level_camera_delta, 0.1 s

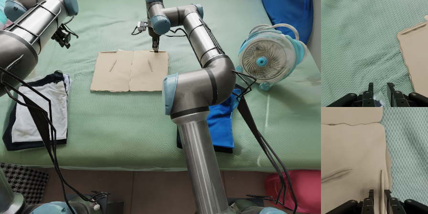R -32 774 761, 1 100 0, 9 0 100, 21. L -484 653 675, 1 100 0, 95 -1 -32, 27. Camera 814, -1 89 45, 100 1 0

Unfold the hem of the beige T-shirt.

R499502499500500500501 L500500500500500500499
